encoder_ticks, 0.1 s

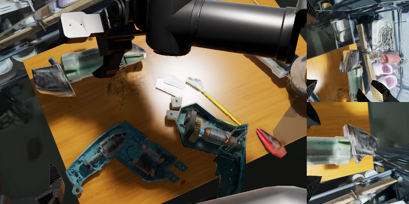R joints -61 -17 84 -74 -23 37 38, 487 61 86, 8 49 -87, 100 -1 9, 85. L joints 57 11 5 -143 6 25 -3, 276 233 148, 83 -12 -55, -15 -99 -2, 94. Camera 152 11 905, 23 -7 -97, -28 -96 0
1349,1851,3008,1203,1791,2470,2482,85,2692,2169,2100,421,2112,2336,2015,94

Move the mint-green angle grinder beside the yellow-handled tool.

1370,1897,3017,1298,1807,2415,2479,86,2692,2169,2100,421,2112,2336,2015,94
